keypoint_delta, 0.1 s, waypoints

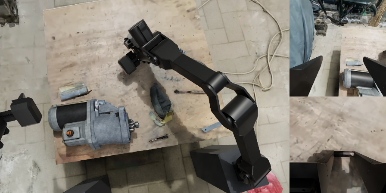R -25 758 355, -35 85 40, 76 0 65, 38. L -340 506 106, -21 65 73, 97 2 26, 86. Camera 774, 1 97 23, 100 -1 0

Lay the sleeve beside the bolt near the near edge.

R505492496508500505490501490 L500500500500500500500500500
